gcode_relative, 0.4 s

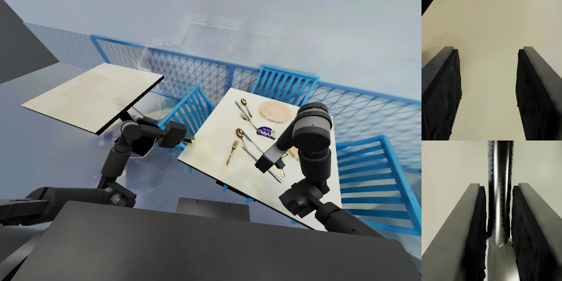R 384 -206 108, 0 1 -100, -71 70 0, 10. L 533 162 41, 32 -69 -64, 27 -59 76, 24. Base. Head 6 54. Camera 152 8 603, 56 6 -82, 10 -99 0

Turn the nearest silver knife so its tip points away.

T1 G91 G1 X2.7 Y2.5 Z-3.6 A-0.2 B-0.7 C-4.4 S0.0
T2 G91 G1 X0.0 Y0.0 Z0.0 A0.0 B0.0 C0.0 S24.8
